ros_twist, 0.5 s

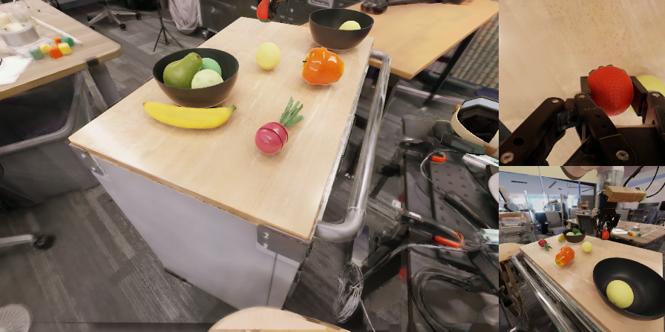R 623 -170 100, 1 -1 -100, -86 51 -1, 41. Camera 389 460 294, 27 -60 -75, -92 -40 -1

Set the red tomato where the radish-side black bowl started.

twist: {linear: {x: 0.059, y: -0.055, z: -0.052}, angular: {x: 0.00, y: 0.00, z: 0.00}}
gripper: {position: 0.000}
